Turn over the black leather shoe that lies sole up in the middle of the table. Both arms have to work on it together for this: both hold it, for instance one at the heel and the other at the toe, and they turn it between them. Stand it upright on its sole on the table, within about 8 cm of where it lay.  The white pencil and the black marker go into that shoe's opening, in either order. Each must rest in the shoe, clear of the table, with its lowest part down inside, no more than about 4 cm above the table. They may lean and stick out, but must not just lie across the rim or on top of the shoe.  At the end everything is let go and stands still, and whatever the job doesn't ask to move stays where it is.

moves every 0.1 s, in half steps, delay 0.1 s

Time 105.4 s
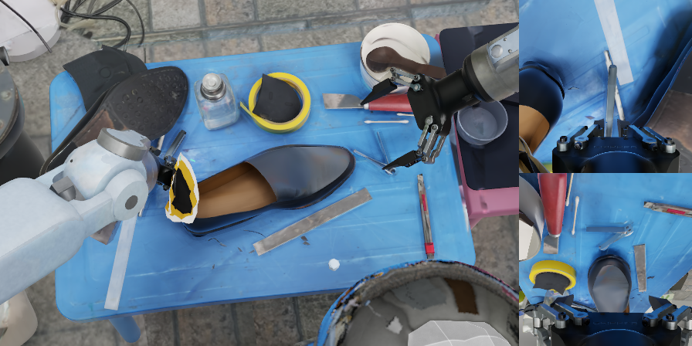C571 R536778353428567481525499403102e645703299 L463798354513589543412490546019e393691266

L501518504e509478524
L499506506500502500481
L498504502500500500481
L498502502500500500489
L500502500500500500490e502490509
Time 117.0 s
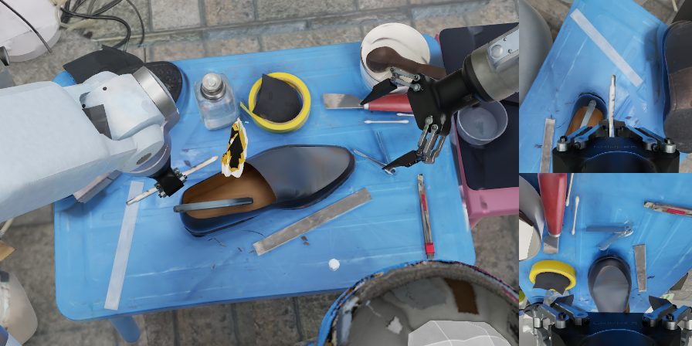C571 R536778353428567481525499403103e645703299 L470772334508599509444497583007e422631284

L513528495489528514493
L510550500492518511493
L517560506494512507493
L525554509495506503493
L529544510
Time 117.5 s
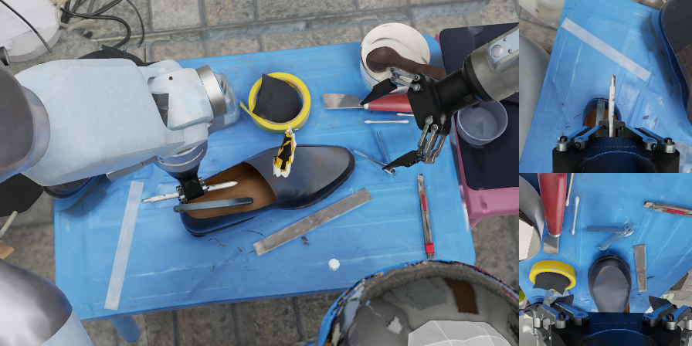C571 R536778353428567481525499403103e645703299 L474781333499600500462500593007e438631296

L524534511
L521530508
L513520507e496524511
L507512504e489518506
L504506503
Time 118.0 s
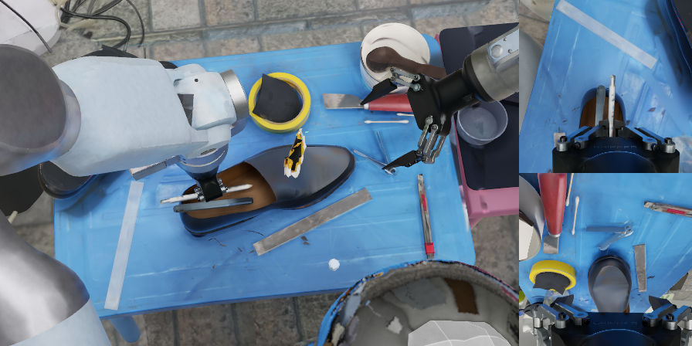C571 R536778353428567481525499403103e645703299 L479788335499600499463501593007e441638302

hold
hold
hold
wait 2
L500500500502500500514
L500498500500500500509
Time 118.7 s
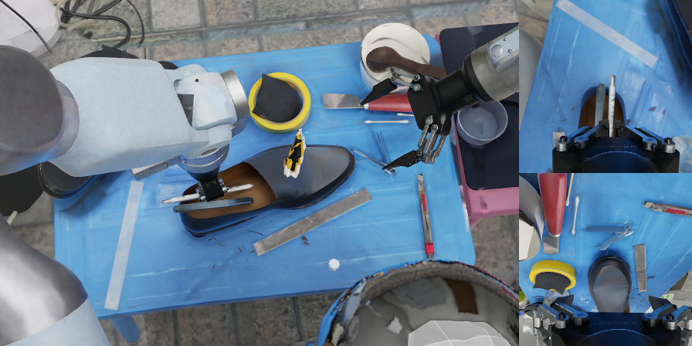C571 R536778353428567481525499403103e645703299 L480789336499600500463500593008e440639302

L501488496498500500506
L500476500
L498452500
L495434497
L481426494
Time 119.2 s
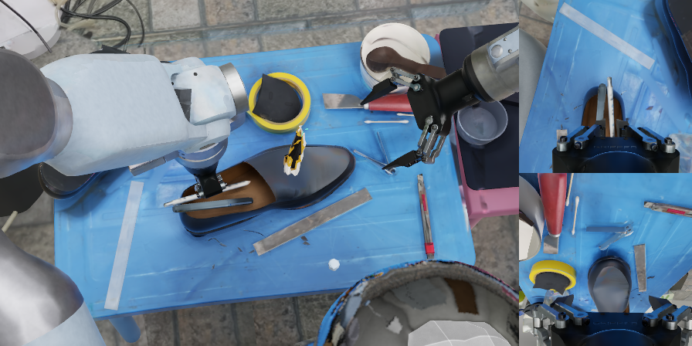C571 R536778353428567481525499403103e645703299 L479782335499600499463501593016e439635299

L468428489
L455436481
L448442477
L461460482e503454456
L476476489e518462473
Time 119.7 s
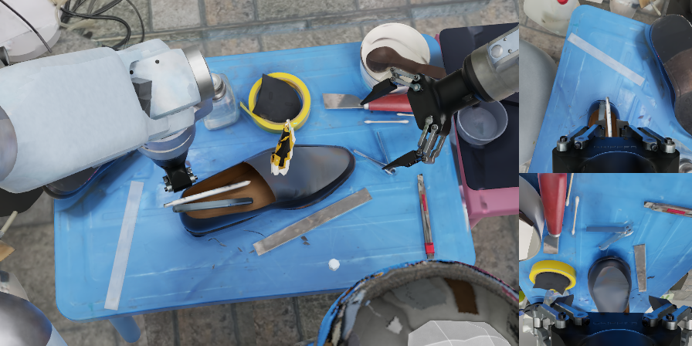C571 R536778353428567481525499403103e645703299 L470766332500600499463500593016e434623287

L485490493
L493496496
hold
hold
hold
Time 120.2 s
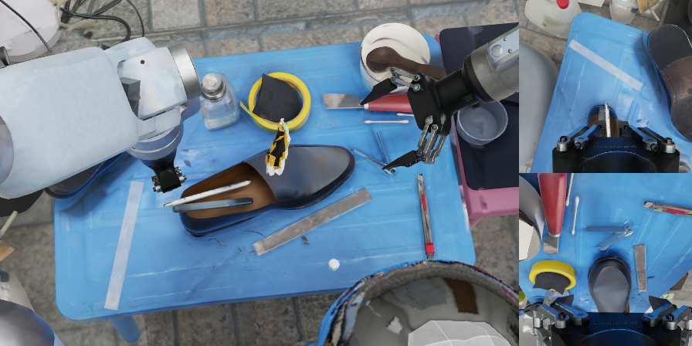C571 R536778353428567481525499403103e645703299 L468764331499600500462500593016e436619284

hold
hold
hold
hold
hold
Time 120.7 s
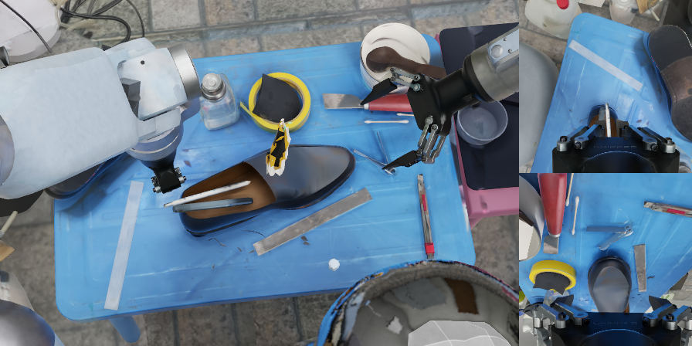C571 R536778353428567481525499403103e645703299 L468764331499600499463500593016e436619284

hold
hold
hold
hold
hold
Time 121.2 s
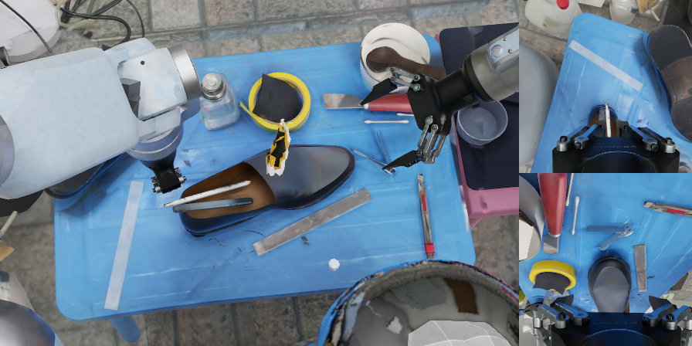C571 R536778353428567481525499403103e645703299 L468764331499600499463500593016e436619284

done
